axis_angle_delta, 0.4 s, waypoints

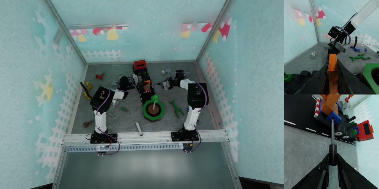R 449 -170 55, 36 75 -56, 71 16 68, 18. L 395 -33 159, 22 -98 0, -98 -22 -1, 16. Camera -148 6 953, 48 0 -88, -2 -100 -1

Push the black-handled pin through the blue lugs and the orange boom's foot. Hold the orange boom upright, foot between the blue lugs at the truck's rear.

right position: -0.2 1.1 0.1; rotation: -0.43 -0.56 -0.71 0.3; gripper: 0.0
left position: 0.0 0.0 0.0; gripper: 0.0
